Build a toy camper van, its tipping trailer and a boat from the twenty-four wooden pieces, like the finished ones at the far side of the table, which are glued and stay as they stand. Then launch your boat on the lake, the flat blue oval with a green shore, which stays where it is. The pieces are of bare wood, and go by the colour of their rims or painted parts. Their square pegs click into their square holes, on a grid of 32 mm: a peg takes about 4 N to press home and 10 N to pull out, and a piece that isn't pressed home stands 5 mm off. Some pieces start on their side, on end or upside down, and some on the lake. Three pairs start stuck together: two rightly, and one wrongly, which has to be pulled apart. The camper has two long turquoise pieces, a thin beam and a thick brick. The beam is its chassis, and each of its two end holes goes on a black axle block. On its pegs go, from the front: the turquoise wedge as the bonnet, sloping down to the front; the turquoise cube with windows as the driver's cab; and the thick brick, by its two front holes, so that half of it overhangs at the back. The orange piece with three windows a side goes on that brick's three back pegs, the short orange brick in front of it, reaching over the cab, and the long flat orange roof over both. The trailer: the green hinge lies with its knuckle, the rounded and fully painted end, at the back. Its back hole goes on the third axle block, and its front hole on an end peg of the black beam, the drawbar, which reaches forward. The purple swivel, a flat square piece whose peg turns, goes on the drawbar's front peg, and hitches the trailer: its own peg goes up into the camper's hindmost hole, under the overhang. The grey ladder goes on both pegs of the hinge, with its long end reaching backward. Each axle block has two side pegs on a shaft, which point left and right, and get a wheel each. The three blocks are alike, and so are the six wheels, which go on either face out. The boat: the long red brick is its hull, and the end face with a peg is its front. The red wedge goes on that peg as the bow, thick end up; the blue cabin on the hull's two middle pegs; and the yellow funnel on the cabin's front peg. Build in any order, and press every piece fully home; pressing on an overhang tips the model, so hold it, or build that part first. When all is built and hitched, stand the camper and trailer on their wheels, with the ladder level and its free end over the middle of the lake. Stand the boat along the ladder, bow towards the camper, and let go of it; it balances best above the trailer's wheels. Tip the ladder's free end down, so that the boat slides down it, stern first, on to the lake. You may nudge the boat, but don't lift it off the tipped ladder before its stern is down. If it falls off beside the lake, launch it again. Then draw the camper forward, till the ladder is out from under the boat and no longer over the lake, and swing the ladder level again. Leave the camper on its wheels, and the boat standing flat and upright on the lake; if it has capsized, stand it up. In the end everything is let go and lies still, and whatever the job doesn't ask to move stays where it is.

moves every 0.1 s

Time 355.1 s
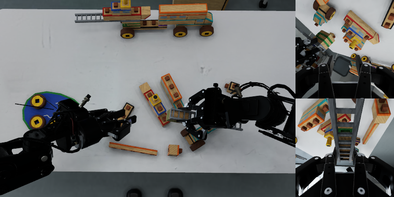C575 R522712290435575512490507401032e596616256 L490706289572557540569450447046e395639237

R470492485502485501490 L506499499509511504500
R473493488502488501490 L505500499507509503500
R487496495502494501490 L505500498507510504500
R497499499e502502500 L506500498510513505500
L507499499511514505500
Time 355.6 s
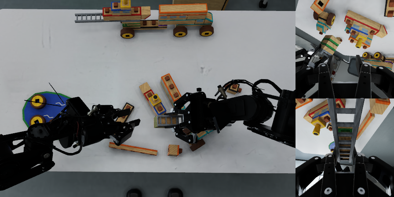C575 R514710285433574505504509401032e592615258 L493705288575556534559466427046e396638239

L507500499510514505500
L508500499510515505500
L507500499510515506500
L507500499509515506500
L508500499509515505500
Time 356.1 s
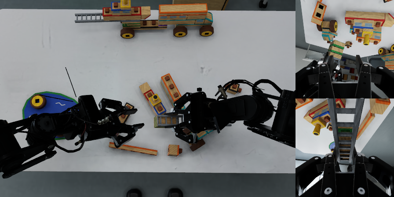C575 R514710286433574505503509401032e592616258 L496706287578559523538485409046e399637243

L508500499510515505500
L508500498509515506500
L509500499509515506500
L509501499509516506500
L509503499506511505500
